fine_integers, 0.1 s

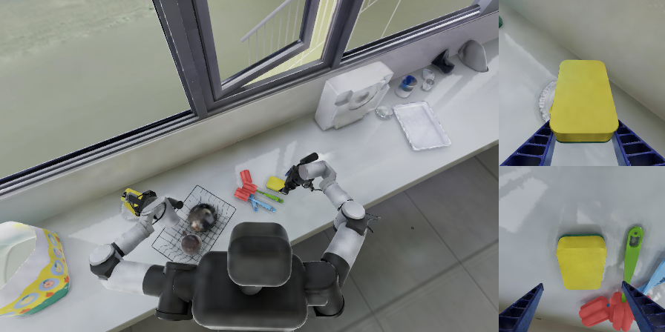R 500 -161 71, 13 32 -94, -92 38 0, 95. L 365 548 168, 37 74 -55, 92 -37 12, 58. Camera -9 -16 1326, 44 3 -90, 2 -100 -2
50009,-16137,7102,-15743,23566,2813,9534,36529,54843,16804,-19767,-14298,-11583,5774

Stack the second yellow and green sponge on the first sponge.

50062,-16425,7101,-15745,23567,2704,9600,35469,57529,13915,-19077,-12819,-11645,4586
